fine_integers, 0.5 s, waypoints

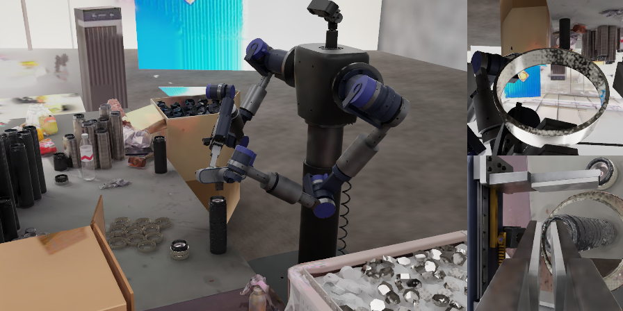R 425 37 314, 43 56 -71, -5 -76 -64, 6. L 421 35 279, -9 -94 -33, 100 -10 0, 87. Camera 939 1675 974, -32 -88 -34, -94 34 0
42511,3750,31373,-24021,2641,-5188,560,42081,3548,27850,15386,13988,-10892,8730

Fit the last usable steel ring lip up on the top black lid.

42511,3750,31374,-24040,2664,-5171,46,42228,2890,27892,15369,13981,-10874,8120
